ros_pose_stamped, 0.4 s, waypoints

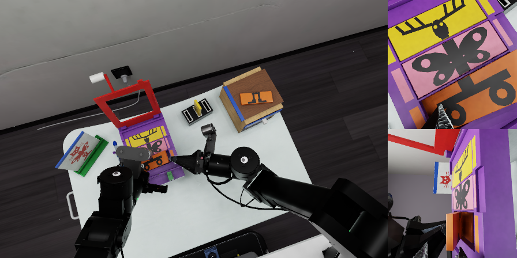R 383 8 149, 48 86 -16, 0 -18 -98, 26. L 397 108 124, 50 -28 -82, -49 -87 0, 0. Camera 303 -3 807, 21 -9 -97, -34 -94 1
right_pose: {position: {x: 0.3827, y: 0.0082, z: 0.1491}, orientation: {x: -0.743, y: 0.159, z: -0.190, w: 0.621}}
right_gripper: {position: 0.0257}
left_pose: {position: {x: 0.3966, y: 0.1081, z: 0.1237}, orientation: {x: 0.922, y: -0.241, z: 0.292, w: 0.076}}
left_gripper: {position: 0.0000}

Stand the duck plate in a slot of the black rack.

right_pose: {position: {x: 0.3977, y: 0.0318, z: 0.1388}, orientation: {x: -0.806, y: 0.140, z: -0.209, w: 0.535}}
right_gripper: {position: 0.0262}
left_pose: {position: {x: 0.3963, y: 0.1082, z: 0.1231}, orientation: {x: 0.922, y: -0.243, z: 0.292, w: 0.073}}
